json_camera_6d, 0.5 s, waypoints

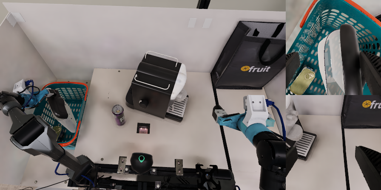R 330 51 644, 6 -36 93, 100 1 -6, 93. L -517 25 927, 6 1 100, 87 -49 -5, 93. Camera 1072, 1 -51 -86
{"right": {"position": [0.330, 0.051, 0.644], "rotation": [-0.013, -0.932, -0.362, 0.998, 0.010, -0.060], "gripper": 0.093}, "left": {"position": [-0.517, 0.025, 0.927], "rotation": [-0.489, -0.872, 0.035, 0.870, -0.490, -0.047], "gripper": 0.093}}

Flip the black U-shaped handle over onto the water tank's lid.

{"right": {"position": [0.330, 0.051, 0.644], "rotation": [-0.013, -0.932, -0.362, 0.998, 0.010, -0.061], "gripper": 0.093}, "left": {"position": [-0.528, 0.027, 0.932], "rotation": [-0.482, -0.876, 0.027, 0.875, -0.482, -0.039], "gripper": 0.092}}
